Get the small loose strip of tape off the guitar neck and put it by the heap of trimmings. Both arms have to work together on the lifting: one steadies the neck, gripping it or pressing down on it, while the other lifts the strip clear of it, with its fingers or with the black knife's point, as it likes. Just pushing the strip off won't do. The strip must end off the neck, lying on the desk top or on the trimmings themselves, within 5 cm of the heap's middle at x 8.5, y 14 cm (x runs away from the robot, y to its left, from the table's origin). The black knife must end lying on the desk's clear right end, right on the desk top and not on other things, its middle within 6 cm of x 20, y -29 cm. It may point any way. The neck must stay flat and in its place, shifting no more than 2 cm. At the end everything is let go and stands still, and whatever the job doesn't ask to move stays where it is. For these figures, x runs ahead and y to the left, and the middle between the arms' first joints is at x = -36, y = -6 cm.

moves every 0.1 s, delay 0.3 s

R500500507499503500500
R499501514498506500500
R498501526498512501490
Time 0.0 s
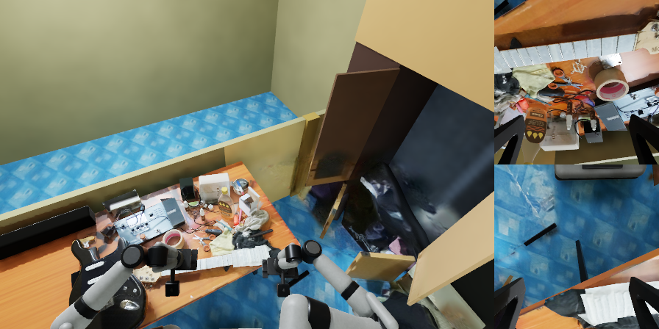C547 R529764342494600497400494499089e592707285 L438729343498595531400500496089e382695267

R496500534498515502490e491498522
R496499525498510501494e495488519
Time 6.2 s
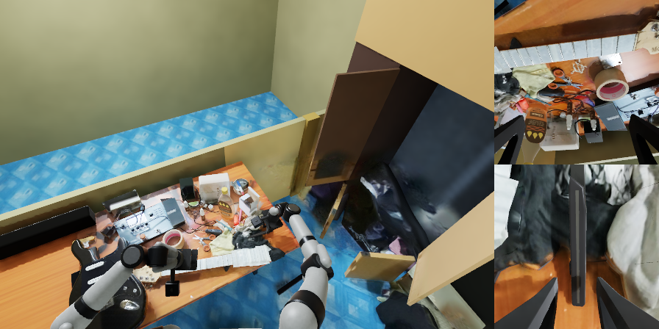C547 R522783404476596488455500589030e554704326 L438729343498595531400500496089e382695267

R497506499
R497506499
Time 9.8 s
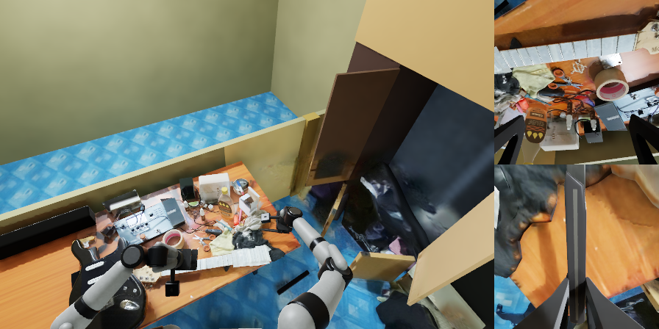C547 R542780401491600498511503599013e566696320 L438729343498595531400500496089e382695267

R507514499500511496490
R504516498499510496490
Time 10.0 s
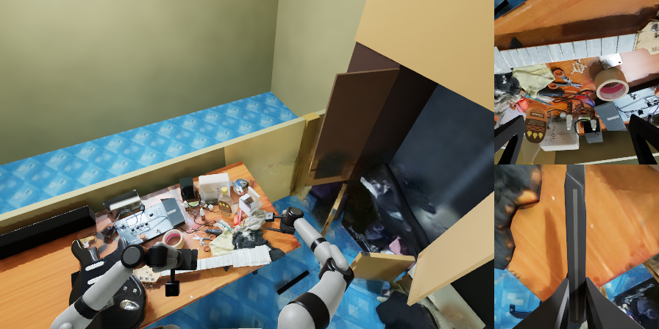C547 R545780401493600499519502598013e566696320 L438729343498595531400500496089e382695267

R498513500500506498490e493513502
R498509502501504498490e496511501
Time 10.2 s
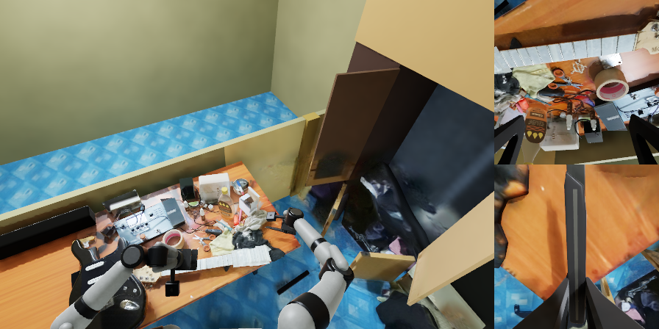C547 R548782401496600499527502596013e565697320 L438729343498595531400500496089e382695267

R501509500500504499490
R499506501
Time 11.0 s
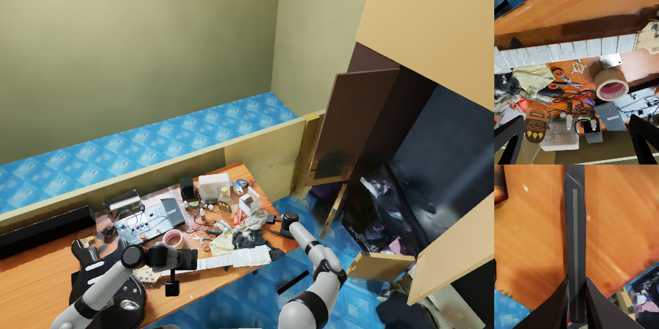C547 R547789399499600498534502594013e563702321 L438729343498595531400500496089e382695267

R500500503501500499516
R500500502501500499516
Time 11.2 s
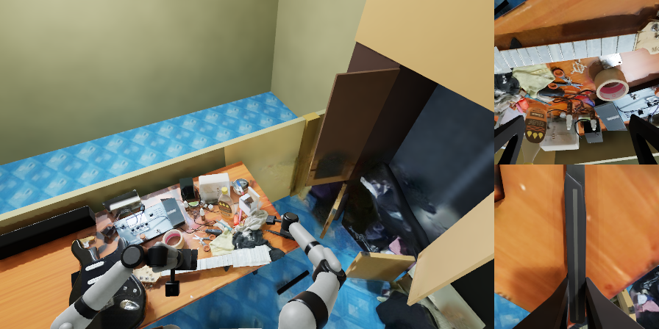C547 R547790399499600498535502594013e562703321 L438729343498595531400500496089e382695267

R500501501501500499513
R501500501
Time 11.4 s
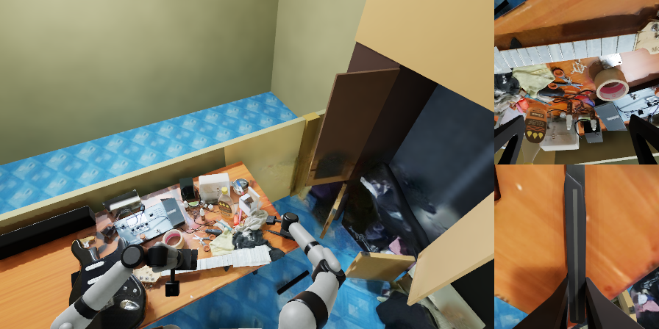C547 R547790400499600498535502594014e562703321 L438729343498595531400500496089e382695267

R502500501
R502500501
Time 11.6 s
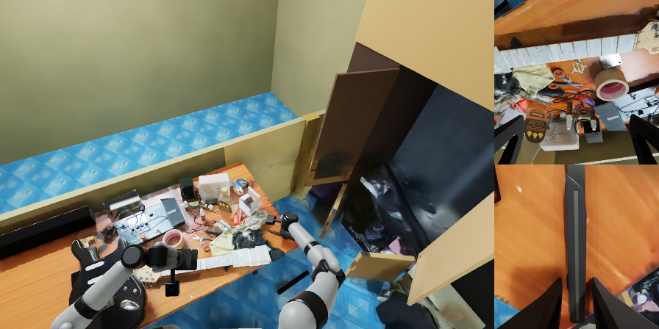C547 R547790400499600499535502594026e562703321 L438729343498595531400500496089e382695267

hold
R502500501
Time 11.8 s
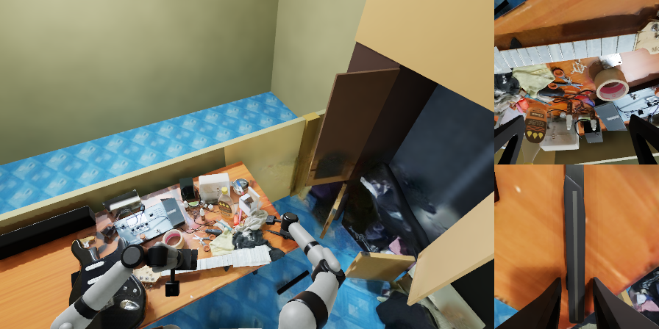C547 R547790400499600499535501594026e562703321 L438729343498595531400500496089e382695267

R502500501
hold
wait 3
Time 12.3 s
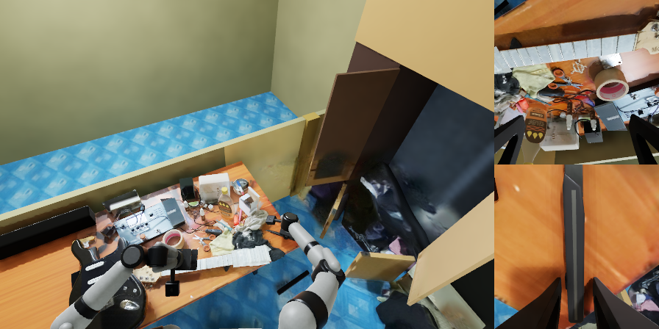C547 R547790400500600499535501594026e562703321 L438729343498595531400500496089e382695267

R500491500 L497505501499500500495
R500481500 L495509503498499500495
R499469500500498501500 L491516505497498499485
R503462499499496500500 L489522506496499499487
R504470500499497500500 L492518504496499499494
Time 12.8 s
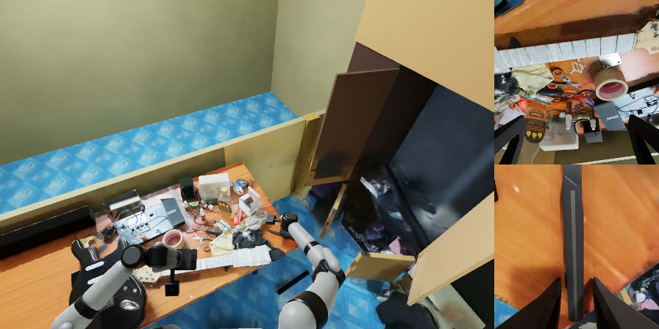C547 R546788400499600500534500594026e563702321 L437730344497595531400499495085e381695267

R497477497499497500500 L491521506496499499484
R489480492498495500500 L487527509495499499484
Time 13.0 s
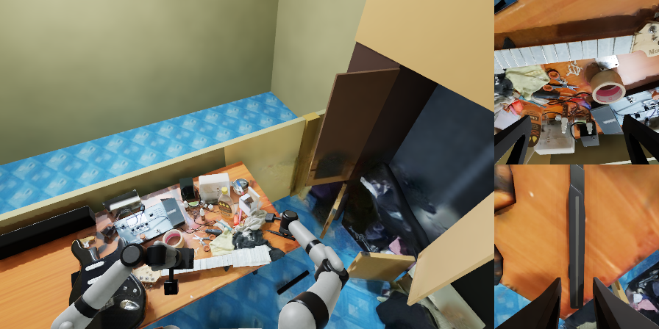C547 R546781401499600500532500595026e565698321 L434734345498596529400499493071e381695267

R489486491498496501500 L488524506495498499492
R484492490498497501500 L490522505495499499484
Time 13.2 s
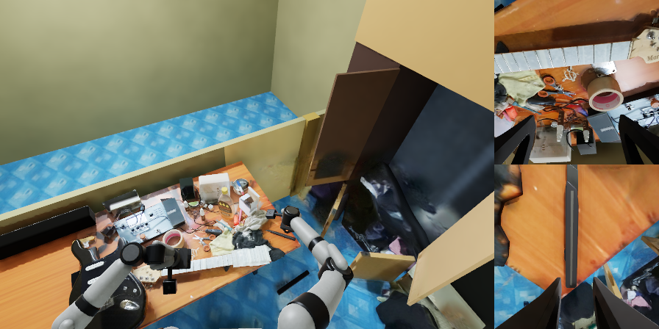C547 R546775402500600501530499595026e566695320 L433737347498596527400500493063e381696268

R477493487498497500500 L488524507495499499484e497493510
R472495486498496500500 L488525506495498499492e497492510
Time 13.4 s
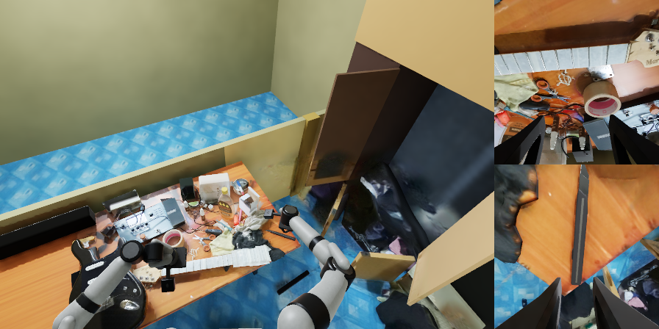C547 R542773399499600500526501597026e567693320 L429743348498597523400500490054e381696269

R470496486499495501500 L491512510499499499485
R468498486499495501500 L488509516500498499484
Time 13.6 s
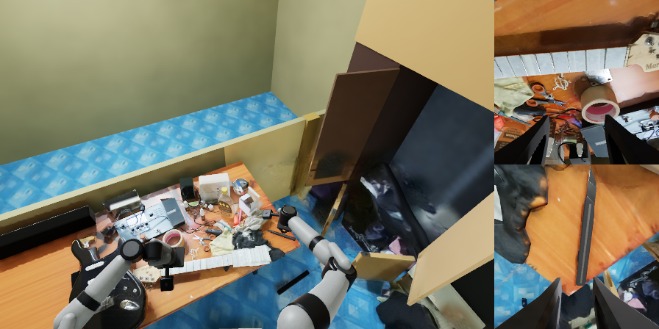C547 R540772397500600499525501597026e567692320 L426750349498599517401500489038e381696271

R465500485499495501500 L486522509496498500492
R465500486499495500500 L489526505495499500487
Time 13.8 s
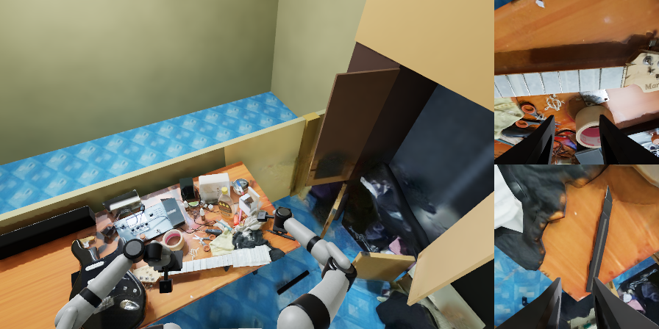C547 R534771395500600499522501597026e567692320 L425752350499599517401501489031e381694272

R463498486499495500500 L489525505495499500487
R463498487499494501500e491506505 L489525505495499499495e502485517
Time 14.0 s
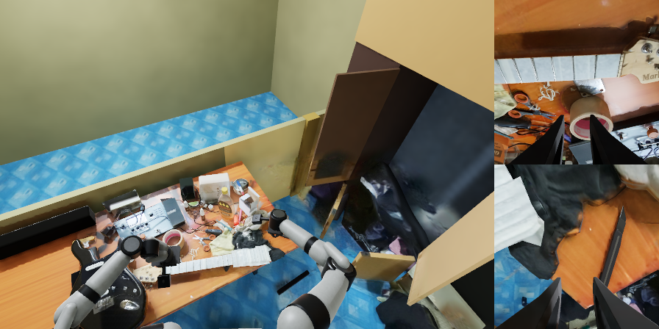C547 R528772391500600498519502598026e566692320 L421756353499599515401501487021e381693275

R463498487500494501500e491507505 L492523503496499499494e502483517
R464500484499495500500 L495516506498499500493
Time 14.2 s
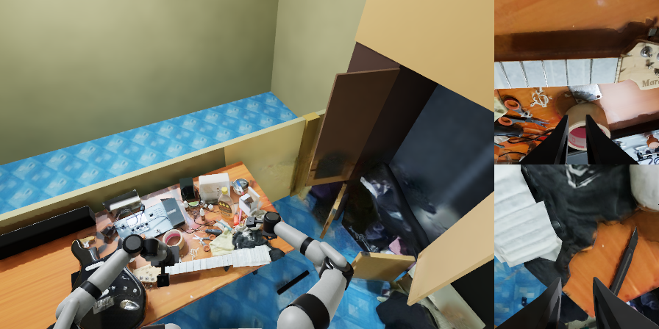C547 R521772388500600497516503599026e564693321 L419760354498599512401500485006e381692277

R465503482498495500500 L497510510499500500500
R464501484498494501500 L496517505497499501500
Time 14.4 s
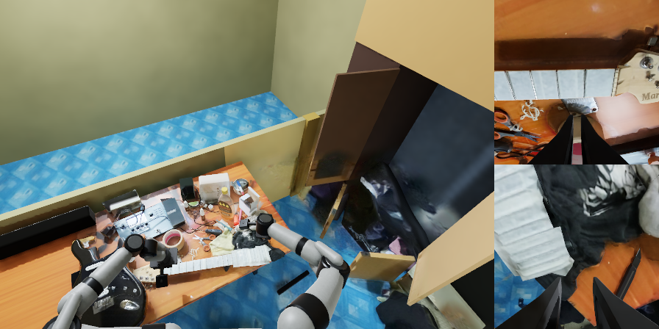C547 R514770387499600499512501599026e562694322 L416768353500600506401501484000e381689280

R464499486499495501500 L499521499496498500500
R464500484499495500500 L500522497496499499500e507488518
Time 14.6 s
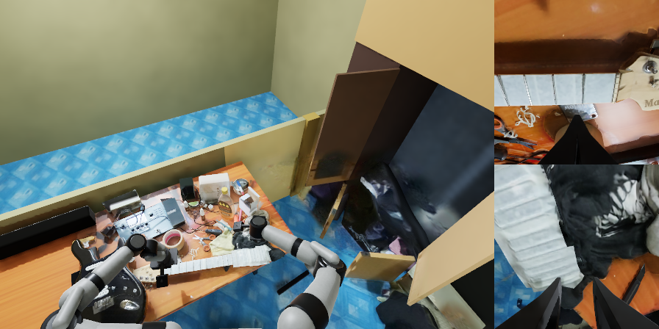C547 R507771383500600497509503600026e560695323 L416768356500600507401501484000e382687283

R463500484499494500500 L499518499497499500500e507486517
R466499485499494500500 L500510501
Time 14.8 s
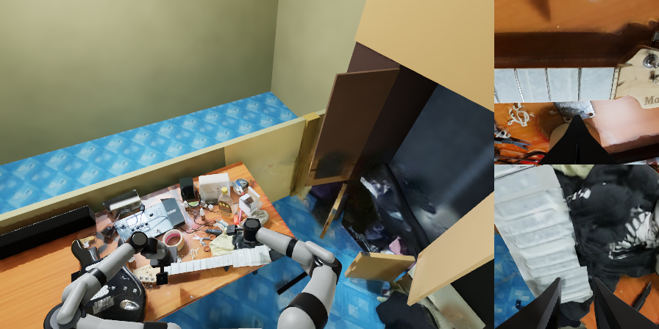C547 R500772380499600497507503600026e557696324 L416772356500600504401500483000e383686287

R471498488499496500500 L502503506501500500500
R481498492 L501504502e505490510
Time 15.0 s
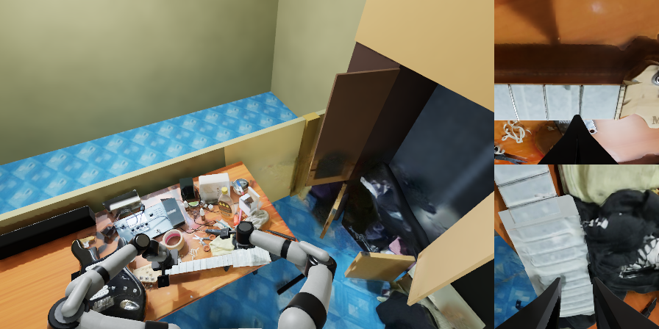C547 R493772377500600496503504600026e553697326 L415778354500600500402500481000e384684289

R485501493499497500500 L501506500e506488511
R489505494 L500504500
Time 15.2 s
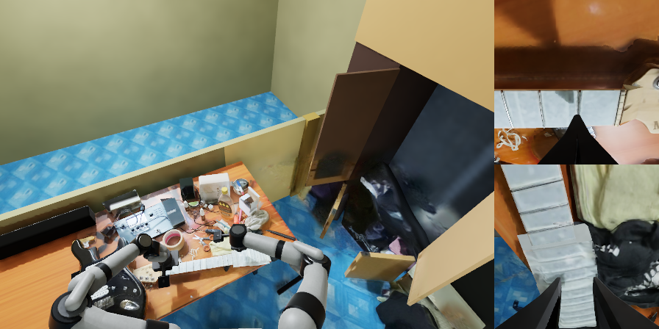C547 R487772374499600496500504600026e550697327 L415778355499600501402500482000e385683291

R490506493499498500500 L501500504
R490504494499498500500 L501501502
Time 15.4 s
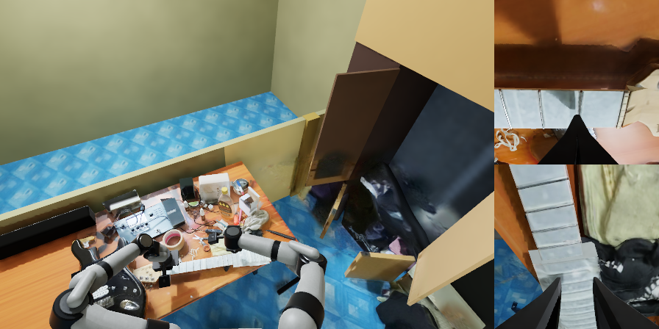C547 R484771373499600497498503600026e548698328 L415780354500600500402500480000e386681293

R493504495 L501502501e505491508
R496504496 L501501502e506489509
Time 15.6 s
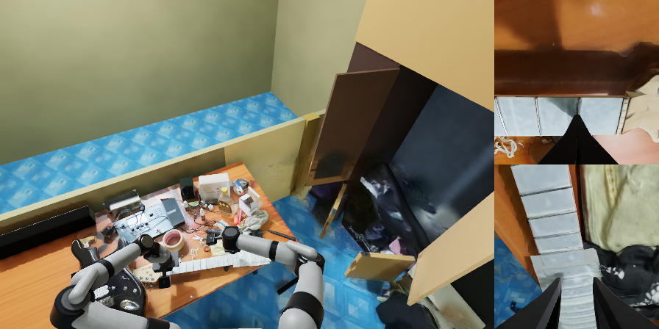C547 R482772373499600497497503600026e547698328 L415780355500600500402500481000e386680294

R499504497 L500500501
R500506498 L502499503
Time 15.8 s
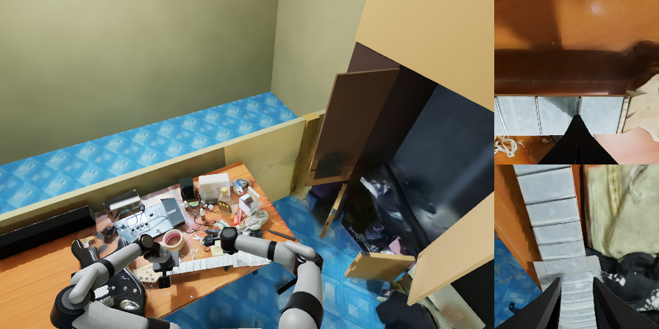C547 R480772372499600496496504600026e546698328 L415781355500600501402501481000e387679295

R500507498 L501501502
R500507499 L501502501
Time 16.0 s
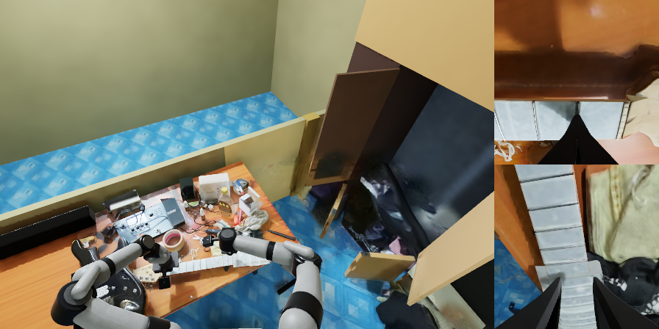C547 R480773371499600496496504600026e545699328 L415781355500600500402500481000e387678296

R500507499 L501502501e506493508
R500506499 L502503501e507491509
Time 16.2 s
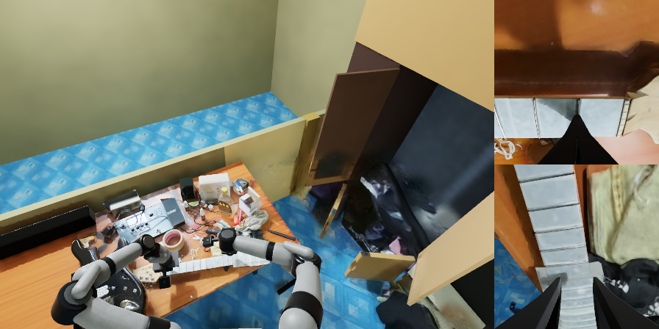C547 R480774371499600496496504600026e545699328 L415781355500600500402500481000e387678296

R499504498
R499502499
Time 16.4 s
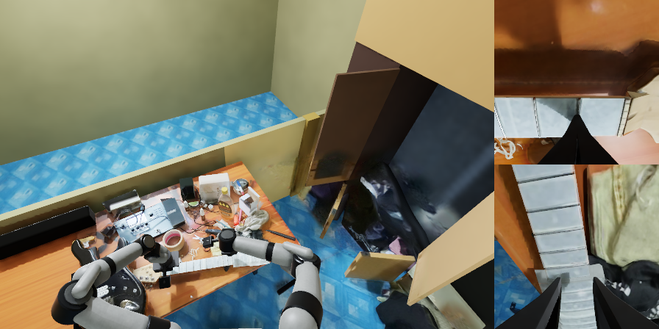C547 R480775371499600496497504600026e545700328 L415782355500600501402501481000e388677297

hold
hold
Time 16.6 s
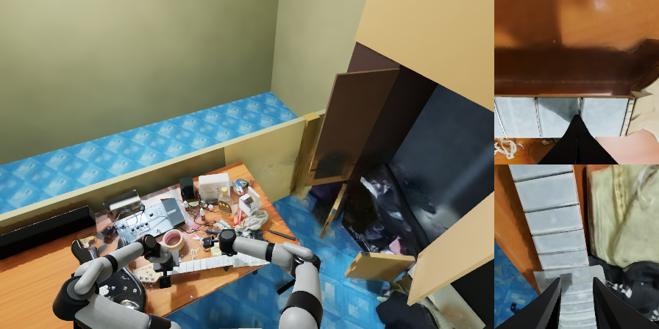C547 R480776371499600496497504600026e545700328 L415782356500600501402500481000e389676298

hold
hold
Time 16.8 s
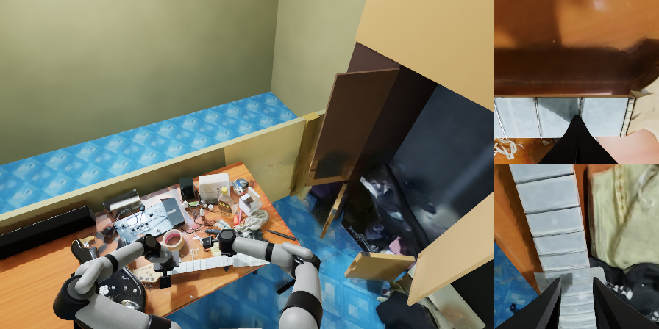C547 R480776371500600496497504600026e545701328 L415782356500600501402500481000e389676298

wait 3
R500505499500497500496
R501510499500496500500 L500502501
R502511499500497500500 L500502501
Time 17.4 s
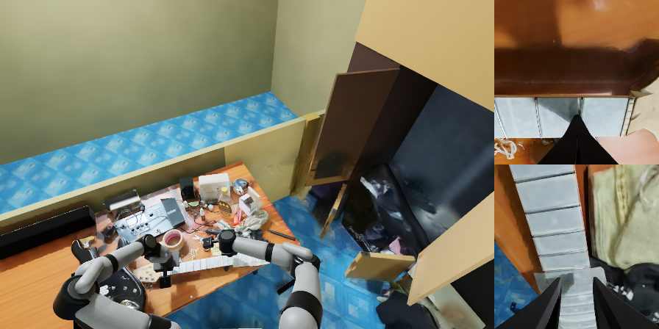C547 R480776371500600496496504600026e544701328 L415782356500600501402500481000e389675298

R502510500
R502507500500499500500 Le505494506
